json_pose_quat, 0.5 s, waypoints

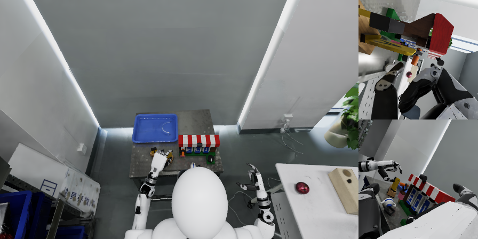R 322 -298 167, 39 86 31, 73 -50 46, 105, tips -4 64 214, -2 189 204, -15 117 145, -33 120 143, -51 125 142. L 466 96 120, 39 -90 -21, 29 -9 95, 48, tips 86 91 178, 89 167 183, 74 120 126, 90 121 117, 107 125 111. Camera -59 52 1117, 62 -1 -78, -1 -100 0
{"right": {"position": [0.322, -0.298, 0.167], "rotation": [0.253, -0.397, -0.431, -0.770], "gripper": 0.105, "thumb": [-0.004, 0.064, 0.214], "index": [-0.002, 0.189, 0.204], "middle": [-0.015, 0.117, 0.145], "ring": [-0.033, 0.120, 0.143], "little": [-0.051, 0.125, 0.142]}, "left": {"position": [0.466, 0.096, 0.120], "rotation": [0.628, 0.737, 0.243, 0.055], "gripper": 0.048, "thumb": [0.086, 0.091, 0.178], "index": [0.089, 0.167, 0.183], "middle": [0.074, 0.120, 0.126], "ring": [0.090, 0.121, 0.117], "little": [0.107, 0.125, 0.111]}}

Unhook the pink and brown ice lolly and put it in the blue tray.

{"left": {"position": [0.466, 0.041, 0.104], "rotation": [0.435, 0.870, 0.097, 0.211], "gripper": 0.047}}
